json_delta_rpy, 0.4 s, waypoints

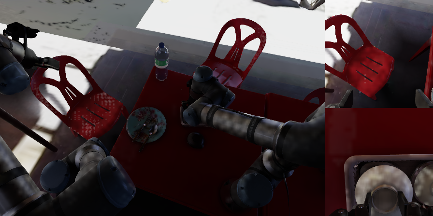R 405 -176 89, 0 -1 -100, 8 -100 1, 42. L 368 450 423, 48 1 -88, 2 -100 0, 87. Camera -124 -36 974, 52 3 -85, 6 -100 1

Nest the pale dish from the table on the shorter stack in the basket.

{"right": {"position": {"x": -2.2, "y": 0.6, "z": -5.5}, "rotation": {"roll": 0.2, "pitch": -0.1, "yaw": 0.0}, "grip": 0.32}, "left": {"grip": 1.00}}
